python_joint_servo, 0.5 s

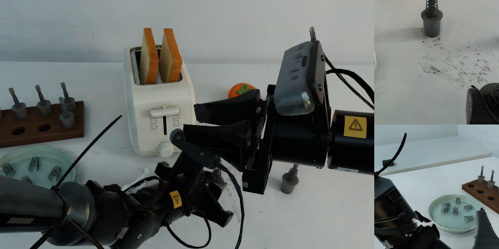R joints 27 78 -47 -74 -44 58, 271 6 276, 34 92 -17, 94 -35 0, 29. L joints -42 108 -49 0 -25 -1, 348 -31 63, 62 -58 -53, -69 -73 0, 25. Camera 19 29 507, 73 -2 -68, -1 -100 2
right.servo_j([0.465, 1.368, -0.829, -1.289, -0.769, 1.006])
right.gripper.move(0.029)
left.servo_j([-0.738, 1.887, -0.849, 0.001, -0.434, -0.019])
left.gripper.move(0.025)

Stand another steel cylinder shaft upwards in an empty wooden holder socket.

right.gripper.move(0.030)
left.servo_j([-0.690, 1.591, -0.578, -0.025, -0.443, 0.001])
left.gripper.move(0.000)
